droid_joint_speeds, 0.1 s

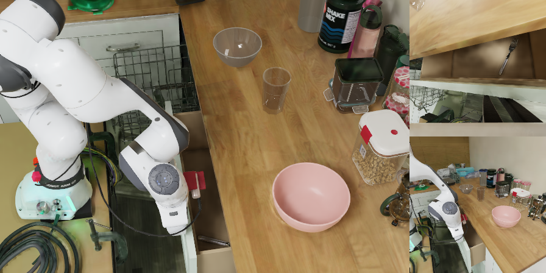R joints 29 -14 -68 -163 23 149 -10, 296 -133 212, 12 41 -90, -4 -91 -42, 24. Camera 206 -950 1436, 13 65 -75, 98 -20 0

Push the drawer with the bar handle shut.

[1.10, 0.06, -0.89, 0.16, 0.95, 0.24, -0.66, 0.71]
